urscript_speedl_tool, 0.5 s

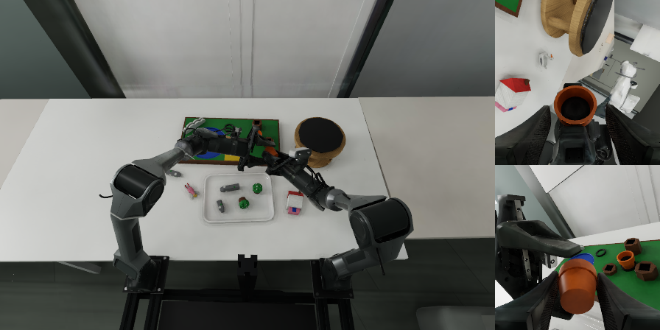R 79 717 477, -63 14 76, 71 50 49, 42. L 68 707 476, 93 35 4, 31 -86 41, 61. Camera 907, 0 86 52, 100 0 0

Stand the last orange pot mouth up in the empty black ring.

speedl(in_tool([0.001, 0.000, 0.000, 0.00, 0.00, 0.00]), a=5) # right
rq_move(181) # right
speedl(in_tool([0.001, 0.000, 0.007, 0.00, 0.00, 0.00]), a=5) # left
rq_move(96) # left
